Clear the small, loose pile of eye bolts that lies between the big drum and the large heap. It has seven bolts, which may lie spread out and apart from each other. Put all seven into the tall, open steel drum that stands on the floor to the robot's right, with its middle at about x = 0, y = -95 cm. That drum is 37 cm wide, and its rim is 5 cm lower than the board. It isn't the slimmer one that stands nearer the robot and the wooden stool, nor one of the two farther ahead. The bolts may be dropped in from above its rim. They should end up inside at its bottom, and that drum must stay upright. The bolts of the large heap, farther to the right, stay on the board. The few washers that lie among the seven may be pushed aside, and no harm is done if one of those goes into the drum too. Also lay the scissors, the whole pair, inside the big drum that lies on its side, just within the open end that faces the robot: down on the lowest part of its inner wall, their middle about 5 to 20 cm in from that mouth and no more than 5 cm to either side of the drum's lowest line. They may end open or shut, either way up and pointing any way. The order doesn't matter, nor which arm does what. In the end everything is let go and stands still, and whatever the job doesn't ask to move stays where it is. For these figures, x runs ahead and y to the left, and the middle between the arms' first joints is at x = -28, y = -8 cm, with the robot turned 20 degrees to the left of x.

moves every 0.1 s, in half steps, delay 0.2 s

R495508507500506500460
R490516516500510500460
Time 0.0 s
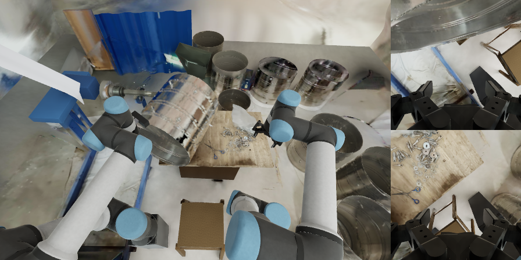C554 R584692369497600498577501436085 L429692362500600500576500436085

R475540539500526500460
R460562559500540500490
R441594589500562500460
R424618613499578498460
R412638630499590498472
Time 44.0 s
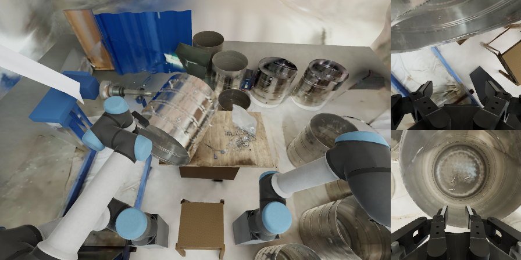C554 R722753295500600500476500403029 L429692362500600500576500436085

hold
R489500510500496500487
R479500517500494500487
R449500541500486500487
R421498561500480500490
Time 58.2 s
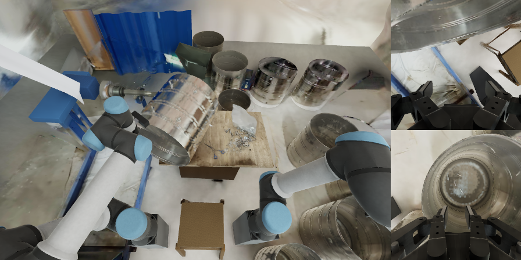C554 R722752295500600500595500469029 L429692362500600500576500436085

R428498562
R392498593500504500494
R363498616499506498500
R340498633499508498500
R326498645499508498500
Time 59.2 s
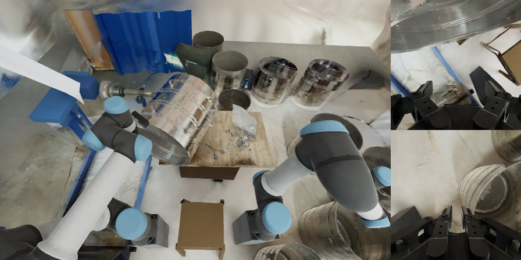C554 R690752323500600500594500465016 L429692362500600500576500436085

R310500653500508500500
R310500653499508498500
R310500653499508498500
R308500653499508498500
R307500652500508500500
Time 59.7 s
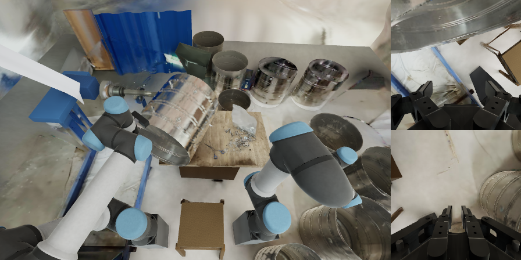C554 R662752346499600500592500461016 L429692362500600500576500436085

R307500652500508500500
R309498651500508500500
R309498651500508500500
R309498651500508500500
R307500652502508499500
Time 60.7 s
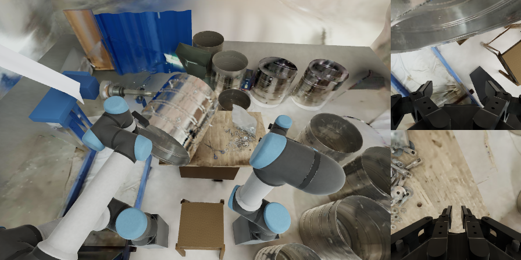C554 R606752392500600500588500453016 L429692362500600500576500436085

R310500653500508500500
R309500651500508500500
R321500640500508500500
R332500630500508500500
R357500609500506500500
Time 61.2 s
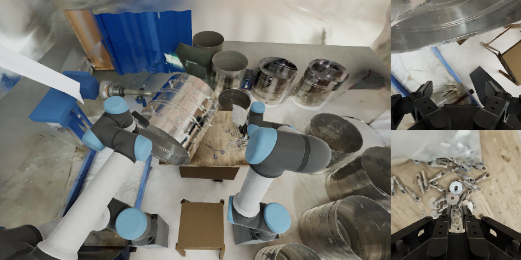C554 R579751415500600500586500449016 L429692362500600500576500436085

R378500593
R407500570
R430502552500504500500
R454502533
R471502518
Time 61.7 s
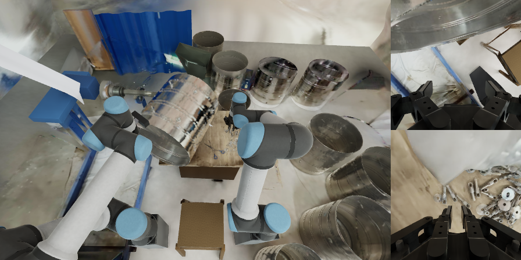C554 R559751432500600500585500447016 L429692362500600500576500436085

R485502510
R490500503
R494500501
R496500500
R496502500
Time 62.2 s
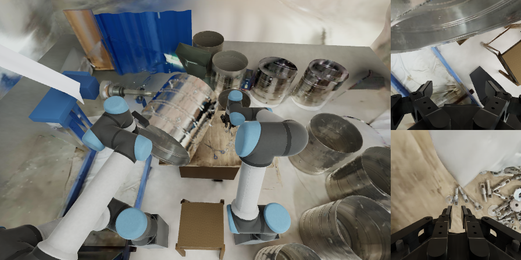C554 R555751435500600500584500446016 L429692362500600500576500436085

hold
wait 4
R503512501
R503526501
R503546501
R502562499
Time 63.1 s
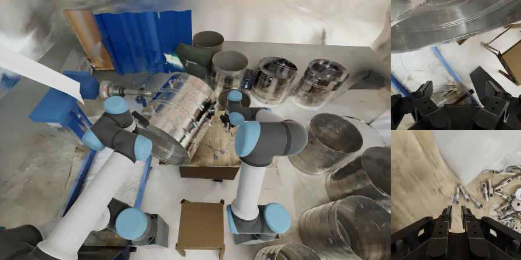C554 R554752435500600500584500446016 L429692362500600500576500436085

R502562499
R503558496
R503546496
R503536496
R503524496
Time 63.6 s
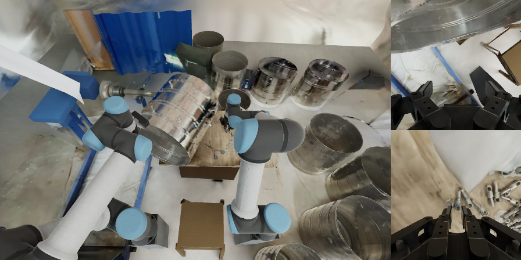C554 R554759436500600500584500446016 L429692362500600500576500436085

R503516496
R503510496
R503506496
R503504496
hold
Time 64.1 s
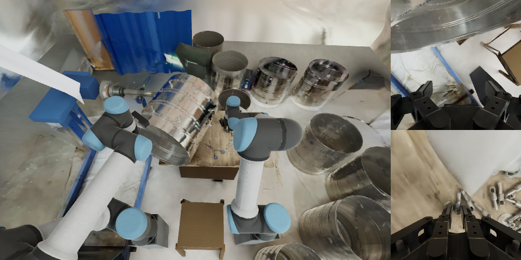C554 R554763435500600500584500446016 L429692362500600500576500436085

R501500497500500500484
R500498500500500500484
R500496500500500500484
R500496500
R500486500500500500491
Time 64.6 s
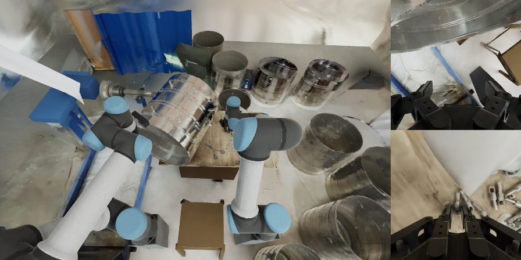C554 R554763435500600500584500446012 L429692362500600500576500436085

R500478500500500500491
R500460500500500500491
R499444503
R499432503
R500426504
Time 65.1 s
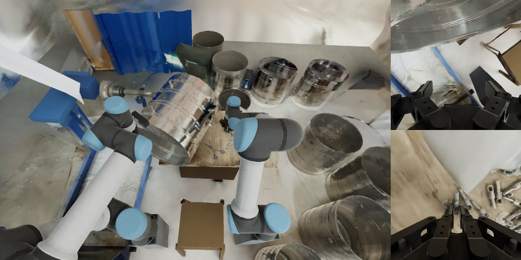C554 R554762435500600499584500446009 L429692362500600500576500436085

R500434504
R500442504
R498458505
R498470505
R499478507
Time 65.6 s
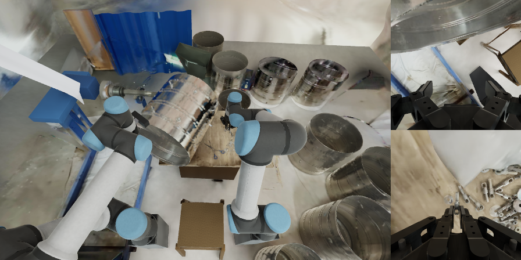C554 R554754434500600499584499446009 L429692362500600500576500436085

R499484507
R499486507
R498488505
R499492503
R499496503
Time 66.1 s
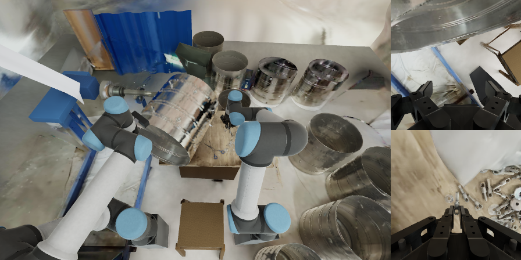C554 R554751435500600499584500446009 L429692362500600500576500436085

hold
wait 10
R509502491
R518502482
R547502459
R573498440
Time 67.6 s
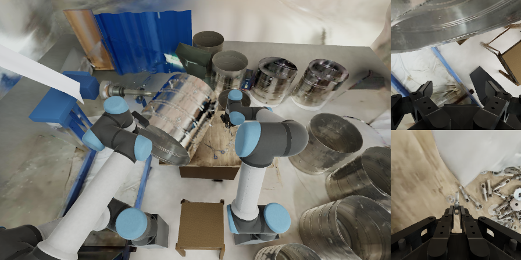C554 R554750435500600500584500446009 L429692362500600500576500436085

R609498409
R636496387
R658496368
R672496356
R680496348
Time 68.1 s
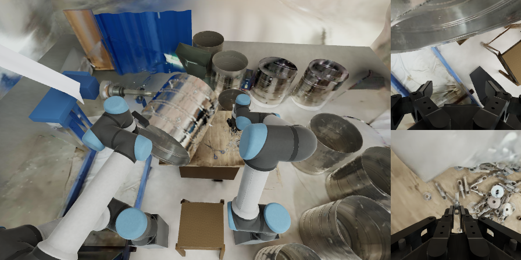C554 R566751425500600499584500446009 L429692362500600500576500436085

R683498346
R684498344
R684498344
R683498342
R683498342
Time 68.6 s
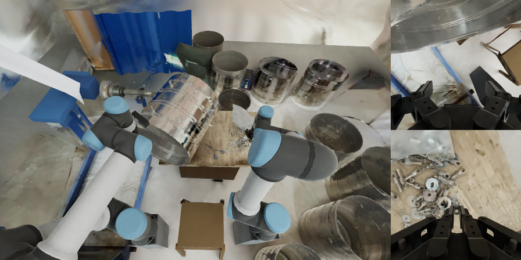C554 R593751403500600499584500446009 L429692362500600500576500436085

R683500342
R682500343
R682500343
R683500342
R683500342
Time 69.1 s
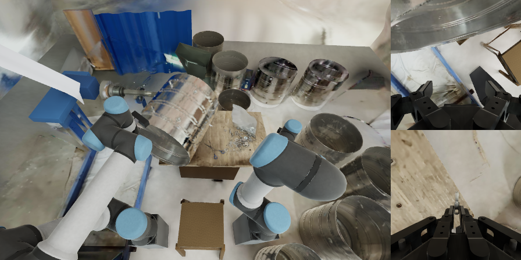C554 R621751380500600500584500446009 L429692362500600500576500436085

R682500340
R682498340
R682498340
R682498340
R685498341
